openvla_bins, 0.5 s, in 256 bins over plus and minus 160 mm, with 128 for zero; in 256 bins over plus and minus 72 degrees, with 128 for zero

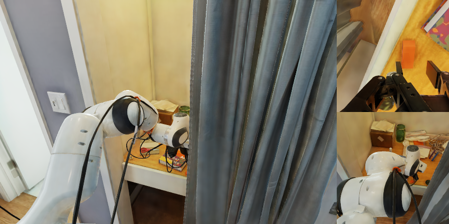R 124 314 1058, 19 88 43, -7 -43 90, 39. Camera 793, -2 -90 -43

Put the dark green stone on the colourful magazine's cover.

184 118 104 126 173 132 239
